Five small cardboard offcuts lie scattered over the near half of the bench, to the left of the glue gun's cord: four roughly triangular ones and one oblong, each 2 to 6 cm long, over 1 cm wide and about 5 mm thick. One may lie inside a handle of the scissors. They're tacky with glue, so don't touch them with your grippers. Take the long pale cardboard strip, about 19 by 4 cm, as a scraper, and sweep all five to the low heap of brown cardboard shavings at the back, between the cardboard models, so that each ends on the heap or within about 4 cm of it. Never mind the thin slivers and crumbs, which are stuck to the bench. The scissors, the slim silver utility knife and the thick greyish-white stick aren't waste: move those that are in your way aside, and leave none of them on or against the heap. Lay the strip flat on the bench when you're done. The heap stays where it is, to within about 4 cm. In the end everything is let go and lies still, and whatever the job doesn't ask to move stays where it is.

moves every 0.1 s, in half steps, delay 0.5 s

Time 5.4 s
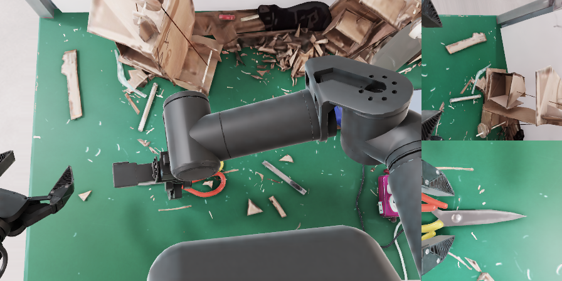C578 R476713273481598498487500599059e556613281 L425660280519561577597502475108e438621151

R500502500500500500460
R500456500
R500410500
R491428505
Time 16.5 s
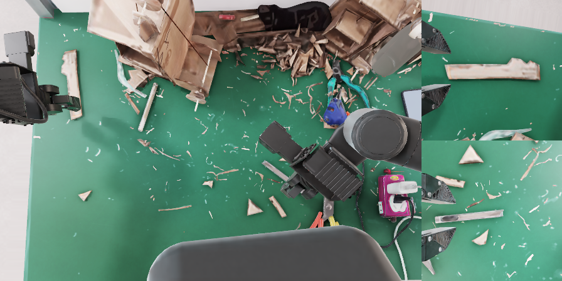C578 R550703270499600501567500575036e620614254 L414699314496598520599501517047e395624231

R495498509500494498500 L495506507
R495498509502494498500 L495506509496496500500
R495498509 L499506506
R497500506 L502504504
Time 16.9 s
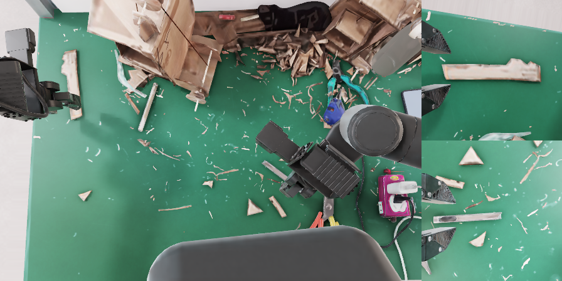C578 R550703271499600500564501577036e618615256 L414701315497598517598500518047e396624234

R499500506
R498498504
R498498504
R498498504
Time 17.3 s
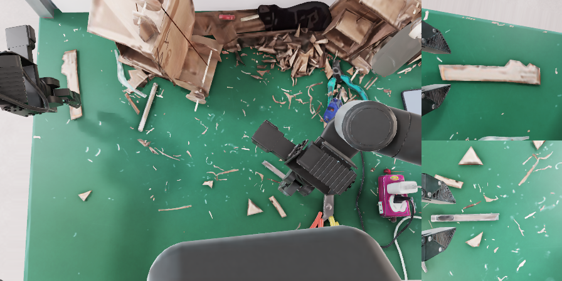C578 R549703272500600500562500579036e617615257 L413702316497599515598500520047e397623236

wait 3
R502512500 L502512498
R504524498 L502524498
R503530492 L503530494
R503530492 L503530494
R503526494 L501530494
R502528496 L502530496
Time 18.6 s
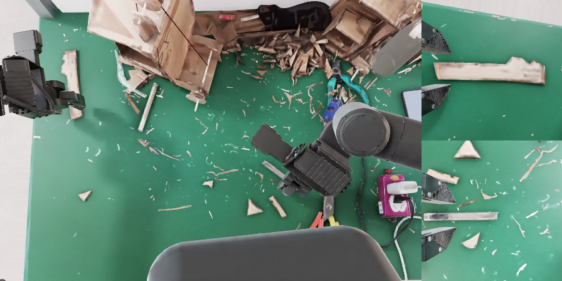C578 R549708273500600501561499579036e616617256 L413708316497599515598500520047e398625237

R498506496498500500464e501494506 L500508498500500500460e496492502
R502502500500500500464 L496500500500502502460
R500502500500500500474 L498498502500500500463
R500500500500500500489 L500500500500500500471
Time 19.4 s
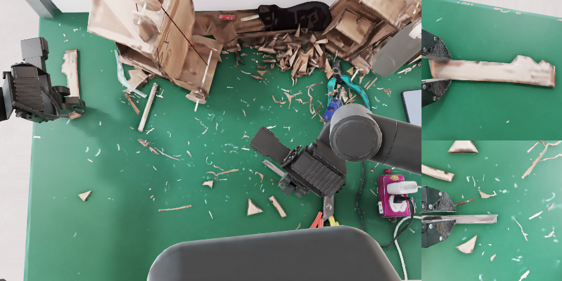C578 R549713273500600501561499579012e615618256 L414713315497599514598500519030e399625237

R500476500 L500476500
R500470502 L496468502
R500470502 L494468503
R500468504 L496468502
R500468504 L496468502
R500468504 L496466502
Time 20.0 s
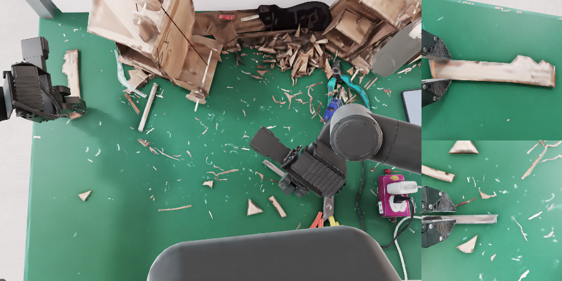C578 R549711272500600501561500580012e615617257 L414712315497599514598500519030e399625237

R500478504 L496474502
R500490504 L495486505
L496496502
L496498502
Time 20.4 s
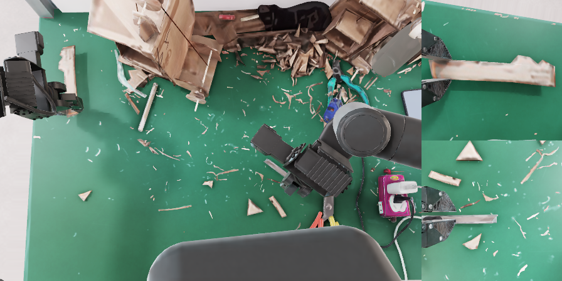C578 R549706272500600500561500580012e616615257 L414707315497599514598500519030e397623237

L496498500
L496498500
hold
hold
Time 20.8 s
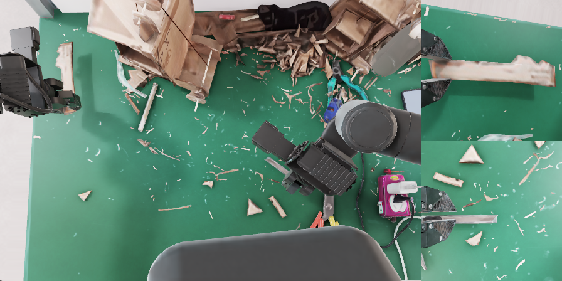C578 R549703272500600501561499580012e617614258 L414703315497599514598500519030e396622237

hold
R506500501500502500490 L505498489502506500490
R510500503500506500490 L510498479506512501490
R515500504500506500490 L513500470506516501490
R514502500498506500490 L514502468506516501490
R512504501 L511500475504512502490
R512504501500506500490 L511500475504512500490
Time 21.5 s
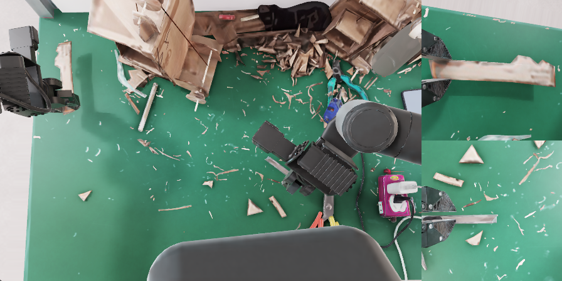C578 R550702273500600501561499579012e617614258 L414702315497599515598500519030e396622236

R514502502500506500490 L511498475506514499490
R514502500500506500490 L511498471506514501490
R514502502500506500490 L515500470506516501490
R512504501500506500490 L513500474504514500490
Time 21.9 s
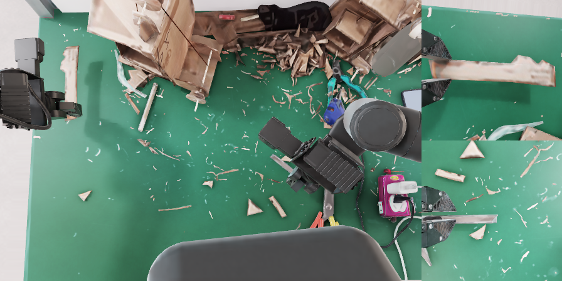C578 R552702274500600501564500577012e619612256 L416702310498598519600500509030e393620230

R512502503500506500490 L513500474504512500490
R512502501498506500490 L513500474506514499490
R514502500498506500490 L517500470506516499490
R516504500500508500490 L515500470506516499490
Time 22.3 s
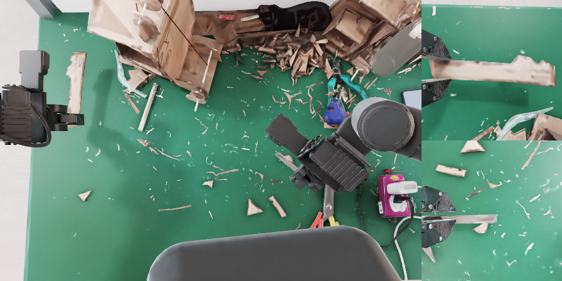C578 R555702274500600501567499574012e621611255 L419701305500597524600500497030e390618224

R512504501500506500490 L511500476504512500490
R512502501498506500490 L513500476504512500490
R514502502500506500490 L519498478506516499490
R518504502500508500490 L523500473506518497490
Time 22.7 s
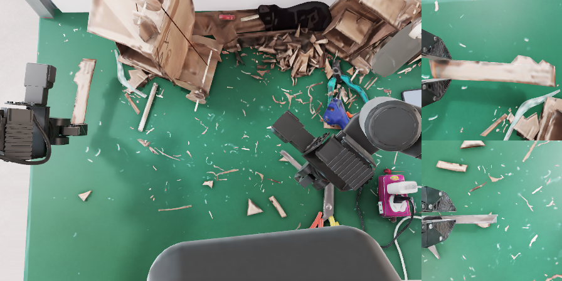C578 R557702275500600501570500572012e623610253 L421701301503596528599500489030e387614219

R516504500498508500490 L523500475506518497490
R516502502500508500490 L523502477506518499490
R519502504500508500490 L528500479506518497490
R518504502498506500490 L528500479505518495490
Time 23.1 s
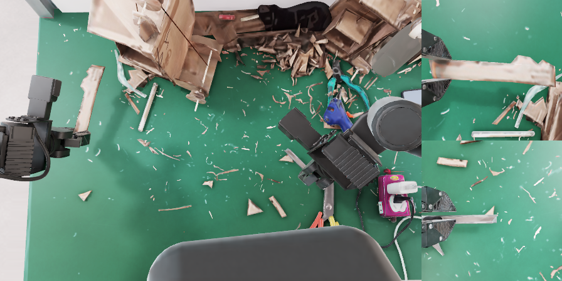C578 R560702276500600501573500568012e624609252 L423701297506595531598501479030e384609215

R516504502500506500490 L524500479506516497490
R516502502500508498490 L526502479506516497490
R518502500498508500490 L530502482506518497490
R519504504500508500490 L530500482505518495490
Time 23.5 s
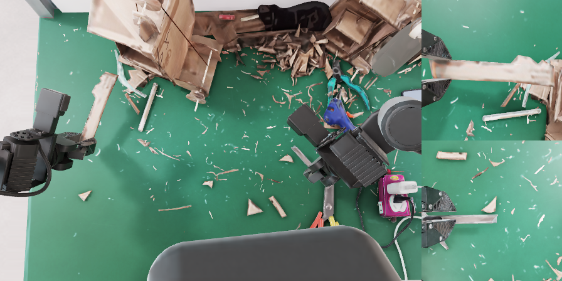C578 R563703277500600501577500564012e626608250 L428700293512593535594501467030e382603212

R519504506500508498490 L530500484505518495490
R516504502500506500490 L529502487504516498490
R516502502500508500490 L531500488503516496490
R518502502500508500490 L533498492505518495490
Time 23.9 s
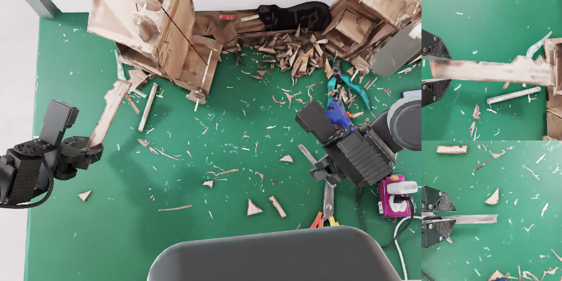C578 R566703277500600500579500561012e628606248 L433700290518591538589501455030e381598211

R516502500498506500490 L531500490505518495490
R518504502500508498490 L533500488503518494490
R516504502500508500490 L533500490503516496490
R516504502498508500490 L533500492505516495490
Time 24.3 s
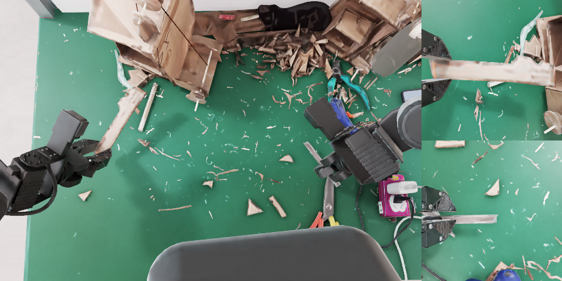C578 R569703278500600501582500557012e629605247 L438700288525589539583501445030e380595211

R519502504498506500490 L534498496505518493490
R512502501 L522500495502512496490
R514502502500504498490 L520498500503510496490
R514502502500506498490 L528498499503512496490
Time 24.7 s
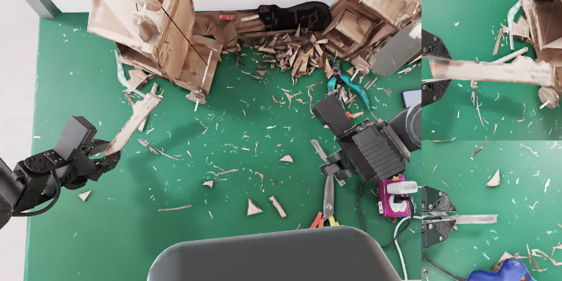C578 R572703279500600501585500552012e631603245 L444699287532586538576501435030e380594211

R516502502500508500490 L532500496503514494490e507526487
R516502502500508500490 L534498498505516493490
R512504501 L524498499503510496490
R512504501500506500490 L524500499502510496490
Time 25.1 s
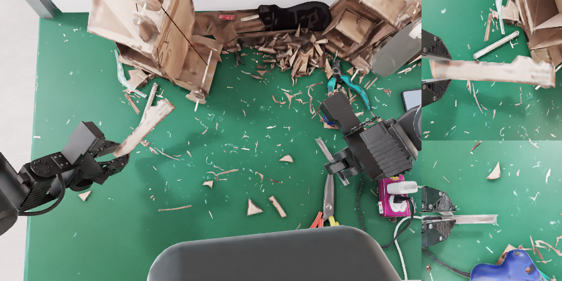C578 R575703280500600500587500549012e632602244 L450699286539584537568501427030e380595211

R514504500500506500490 L528498499503514494490
R518504502500506500490 L532498498503516494490
R516506502498508500490 L532500498503516494490
R514504502498506500490 L524500499503510496490
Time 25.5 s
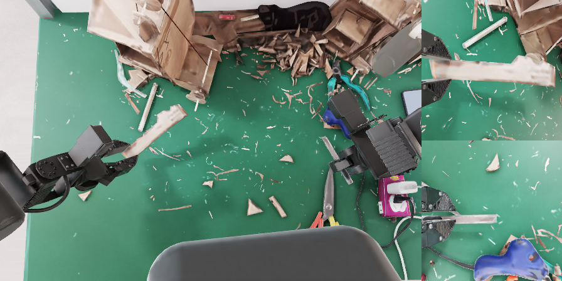C578 R578703281500600501589500545012e633601242 L456699286546582535560501420030e381599210

R510506501500504500490 L522498499503510496490
R512508501500506500490 L530498498503514494490
R514510500500506500490 L532498500503516492490
R516510502500506500490 L532498498501516492490
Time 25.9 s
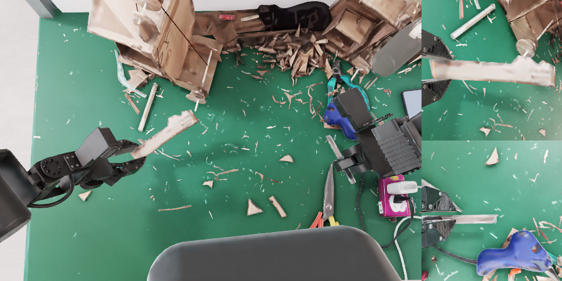C578 R581703281500600501591500542012e634600241 L461698285552580532552500414030e382602210

R512508501 L522498501502510496490
R510510499498504498490 L524498501503510496490
R506512499 L530498498503514494490
R504514498 L534500498501516492490
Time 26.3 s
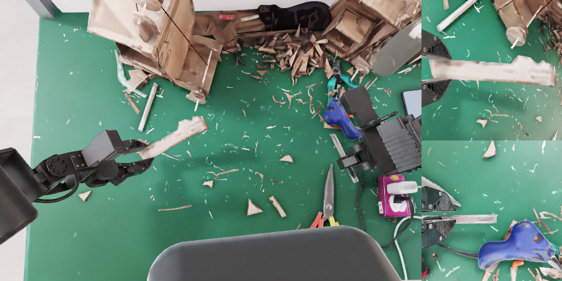C578 R583704282499600501593500538012e634599240 L466698285558577527542501409030e383606209

R503516496500502500490 L532498500501516492490
R503514496 L522498501501510494490
R503514494 L522498501502508496490
R503514496 L524500499501512494490
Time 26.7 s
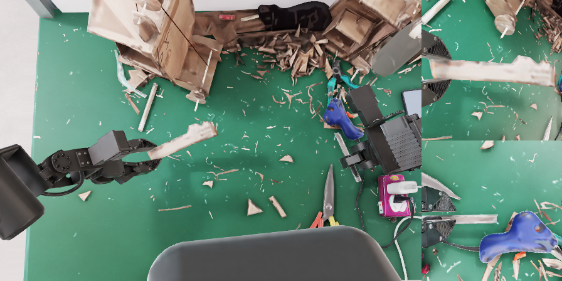C578 R585705283500600500594500535012e634599240 L470698285562575524535501406030e385610210

R499514494 L528498499501512494490
R499512494 L522500499502510496490
R499512494 L522498499502510496490
R501512494 L518498500502510496490
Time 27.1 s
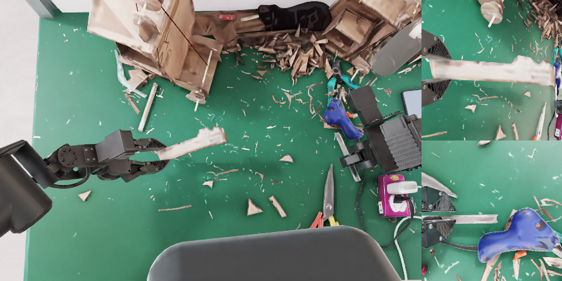C578 R586707283500600501594500534012e634600240 L475698284567572518526500403030e387614211

R499510494 L516498500502506496490
R499510494 L514498500500506496490
R500510496 L516500498500506496490
R501508494 L516498500502506496490
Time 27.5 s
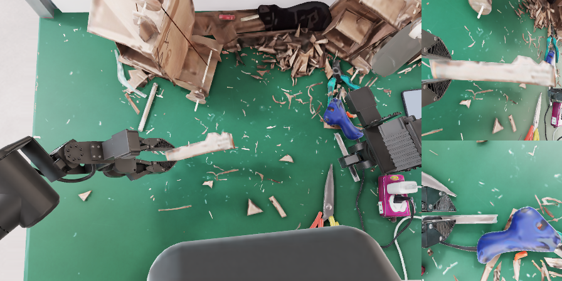C578 R586709283500600501594500534012e634600240 L480698284571570513518500402030e389618212

R499508494 L514500496500506496490
R499508494 L512500499500506498490
R500510496 L514500500502506498490
R502510496 L514498500502506496490
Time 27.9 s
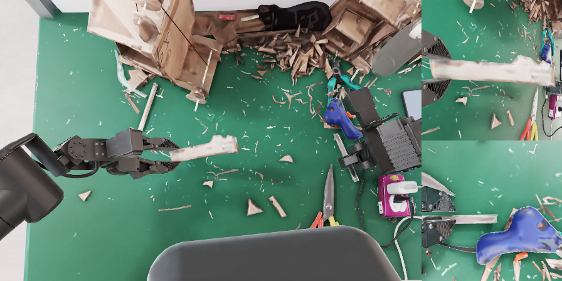C578 R586710283500600501594500534012e634601240 L482697284573568509513500401030e390620213

R501508494 L514498498500506496490
R499508494 L514498498500506498490
R499508494 L514498498500506498490
R499510494 L514500498500506496490
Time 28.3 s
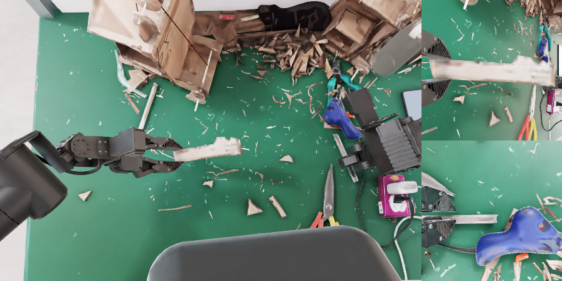C578 R586711283500600501594500534012e633601240 L484697284574567507509500400030e391622214

R501510494 L514500500502506496490e512516499
R499508494 L510500499
R500506496498500500515 L506498499
R500504496498500500515
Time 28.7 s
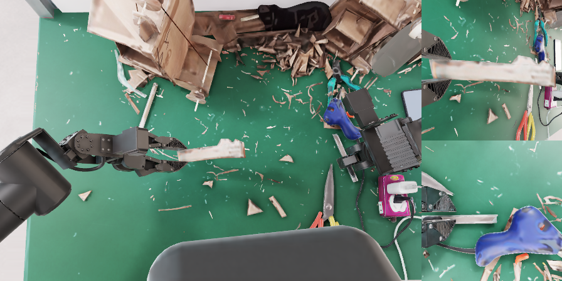C578 R586712283500600501594500534012e633602241 L487697283576565503504500400030e393624215

R502504496498500500512
R500504496500500500505
R500502496
R500502496
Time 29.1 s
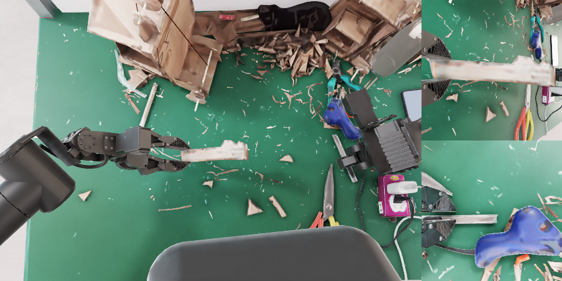C578 R586713283500600501594500534013e633602241 L488697284577564502502501400030e394625216

hold
hold
hold
hold
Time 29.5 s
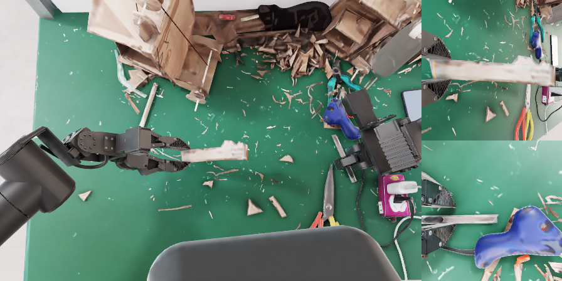C578 R586713283500600501594500534025e633602241 L488697283577564502502501400030e394625216

hold
R496452500502502502500
R490404501
R459396513517506510500
R429412516528510519500
R417428500525512525500
R415436496520512530500
R419440498514510535506
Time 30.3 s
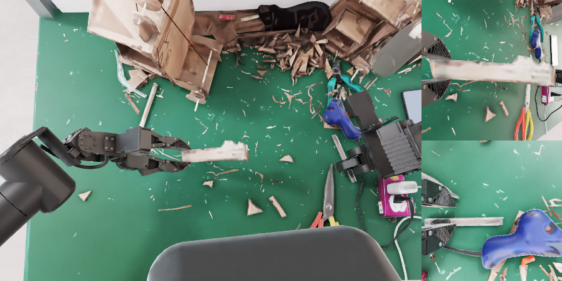C578 R585708281500600500594501533025e634600239 L489697283577564502502501400030e394626216

R421440497508508537506
R428444501502508536506
R430446500498508536500
R432446502492506537500
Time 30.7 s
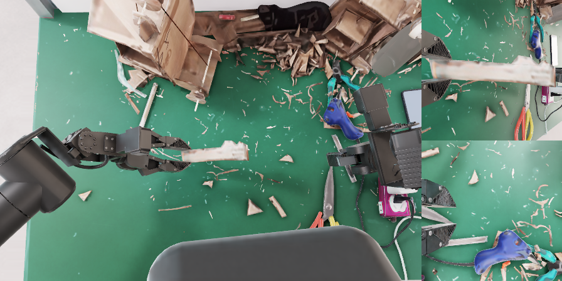C578 R571691283486598517596509526025e639590232 L489697283577564502502501400030e394626216

R434446504488504536500
R439450509486502534500
R438450507482500532500
R438454507477500529505
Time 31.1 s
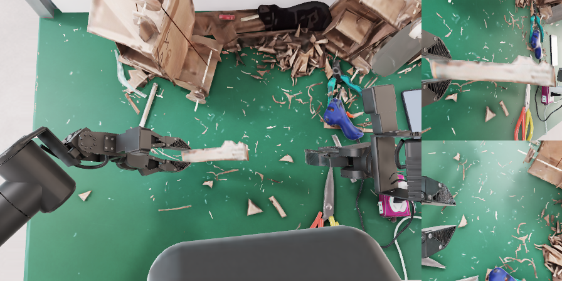C578 R555679283462590522592534520031e640584227 L489697283577564502502501400030e394626216

R437456510475498529505
R432482508481498522500
R437506510490498513500e476572535
R441516499491498509500e475572527
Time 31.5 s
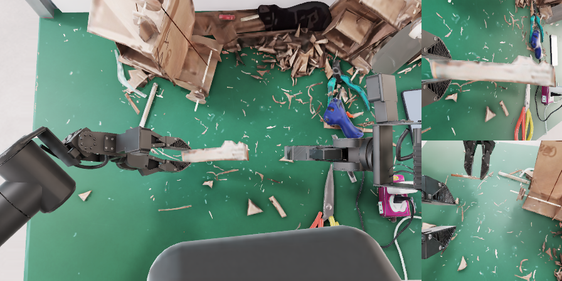C578 R541669282440579514580558512032e640584228 L489697283577564502502501400030e394626216

R465510496493500507500
R476512499496500502493
R476516503500500500493
R474518499500500500495
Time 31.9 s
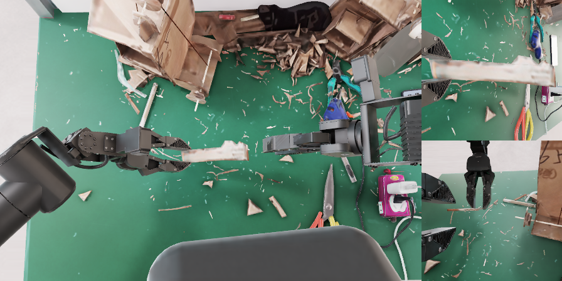C578 R529664283428569502569572503037e638592235 L489697283577564502502501400030e394626216

R479516496
R484512498
R486510500
R488508499
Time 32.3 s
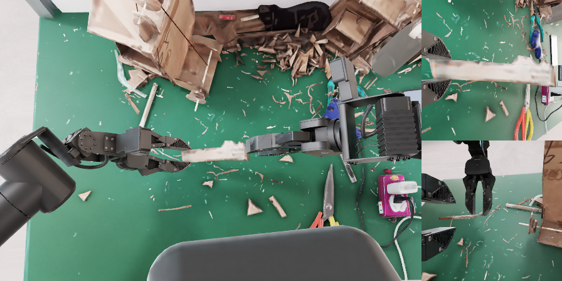C578 R522667283426567500567574501034e634601238 L489697283577564502502501400030e394626216

R490508499
R492508499
R492508499
R492506499
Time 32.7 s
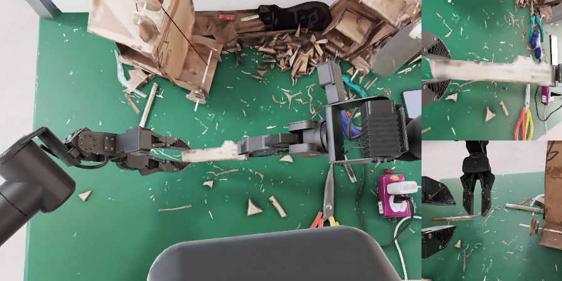C578 R518670283426567500567574501031e632605240 L489697283577564502502501400030e394626216

R494502501500498500469
R498500500500498500469
R498498500500500502479
hold
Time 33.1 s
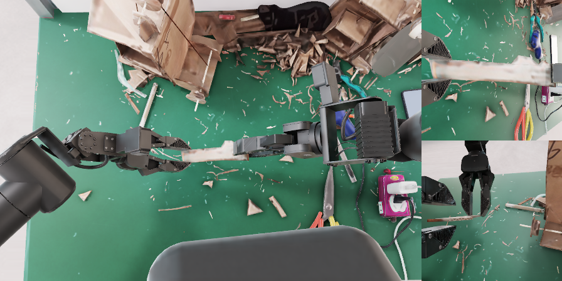C578 R516672283426567500567574501031e631607241 L489697283577564502502501400030e394626216

hold
hold
hold
hold
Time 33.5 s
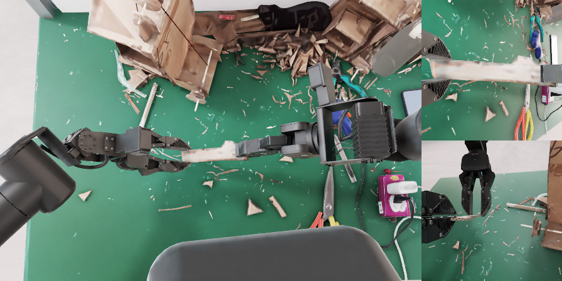C578 R516672282426567499567574501004e631608241 L489697283577564502502501400030e394626216

hold
hold
L500500500500500500521
L500500500500500500522
L500500500500500500519
L500500500500500500508
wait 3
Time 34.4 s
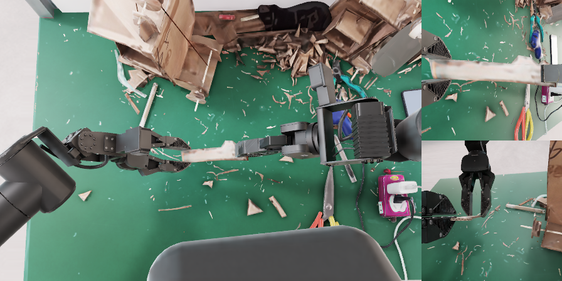C578 R515672282425566499566575501004e631608241 L489697283577564502502501400036e394626216

hold
R500502500520482500497 L508490501499500494500
R500502500542464499497 L514480500500500486500
R498496504548458500497 L514476500500500484500
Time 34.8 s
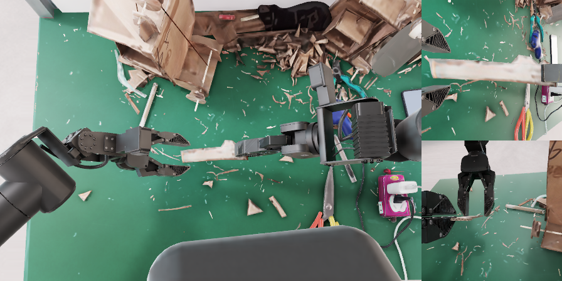C578 R515672282425566499566575501004e631607241 L489697283577564502502501400049e394626215

R498492504532470502497 L508488499499500490500
R498494504532470502497 L510486499499500490500
R498498504542464501497 L512482499498500486500
R498494502542464501497 L510480501500500486500
R498494500534468500497 L508484501501498490500
R500496502532472500497e500504496 L508486499499498490500
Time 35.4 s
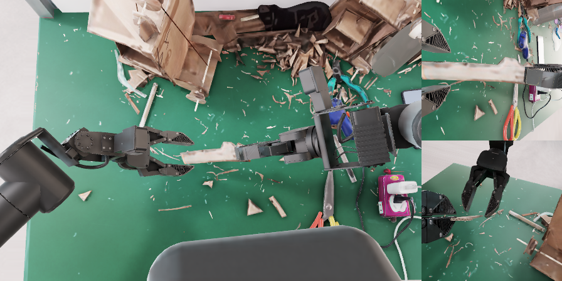C578 R516673282426567499562570535004e630607242 L492693283582557501501501400049e395626215

R498496502530474500497e501504492 L510486499499500490500
R498498496526474501497 L508490501499500492500
R498498498524476501497 L506490501501500492500
R500500496520480502497 L506490499501500492500
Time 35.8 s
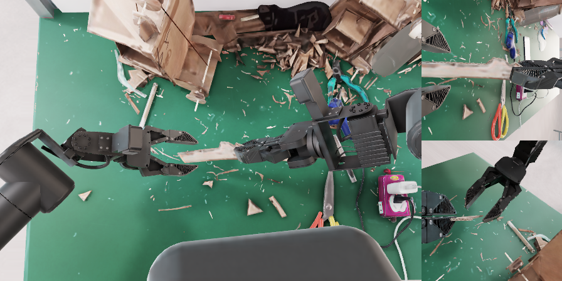C578 R516673282425567499549556566004e631607242 L494689283587550501501501400049e395627214

R500500496518482500497 L504492500499500494500
R502502496514486500497 L502494500500500496500
R500500496514488500497 L502494502500498496486
R500502498514488500497 L504494502499498494486
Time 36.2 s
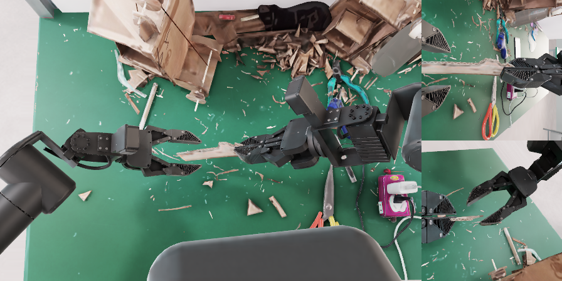C578 R515672283425567499534539585004e631607242 L496686283590544501501501400049e396628213

R499502494514486500497 L504494500499500494489
R502502496516484500497 L504494500499500494495
R500502496516484500497 L504494502
R500502496514486500497 L504494500500500496500
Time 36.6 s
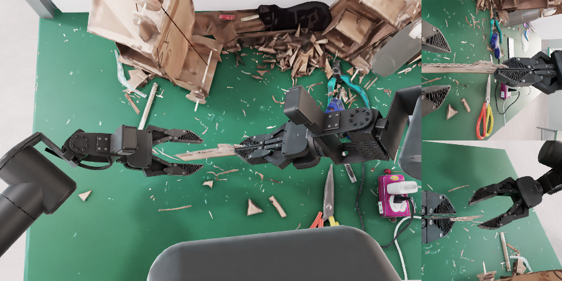C578 R515672283425567499524528593004e632606241 L497684283592540501501501400048e397629213

R500502496514486500497 L504492500499500494500
R502502496514486500497 L504492500499500494500
R499502494514486500497 L504494502499500494500
R500502496514486500497 L502494502
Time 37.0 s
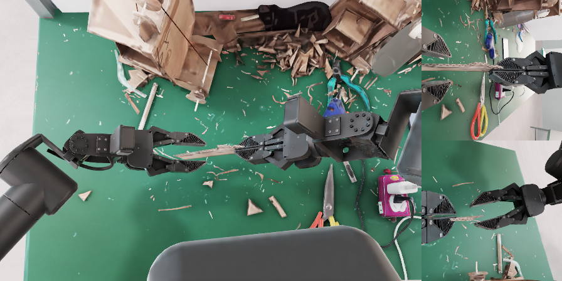C578 R515672283425567500514516598004e632605240 L499683283593536501501501400036e398630213

R500502496508492499497 L500498502500498498465
R502502496 L498500500500500498465e505504493
R502502498 L500500500500500500474
L498502502500500500493
